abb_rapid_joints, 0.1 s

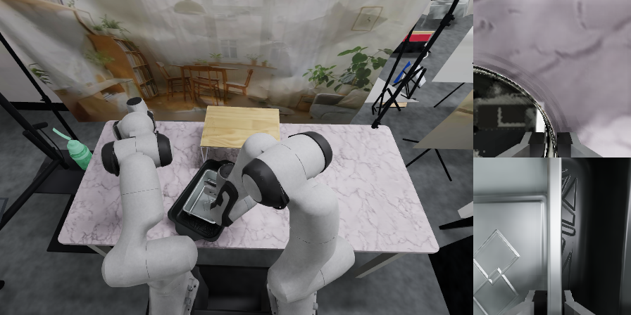R joints 28 18 9 -153 -4 176 108, 322 46 54, 4 8 -100, -38 -92 -9, 3. L joints 14 60 8 -75 -10 134 -27, 691 468 13, 0 -1 -100, 99 11 0, 9. Camera -180 -26 1122, 57 2 -82, 4 -100 0
T_ROB_R: MoveAbsJ [28.0,18.4,9.4,-153.5,-3.9,176.3,108.1], vmax, fine, tool0;
T_ROB_R: g_MoveTo 3.2;
T_ROB_L: MoveAbsJ [13.6,60.3,7.9,-74.6,-9.9,134.4,-26.8], vmax, fine, tool0;
T_ROB_L: g_MoveTo 9.1;

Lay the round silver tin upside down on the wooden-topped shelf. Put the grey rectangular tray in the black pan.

T_ROB_R: MoveAbsJ [28.8,18.4,8.6,-153.8,-4.4,176.4,108.5], vmax, fine, tool0;
T_ROB_R: g_MoveTo 16.9;
T_ROB_L: MoveAbsJ [13.4,59.2,8.0,-75.6,-9.8,134.2,-26.8], vmax, fine, tool0;
T_ROB_L: g_MoveTo 0.0;
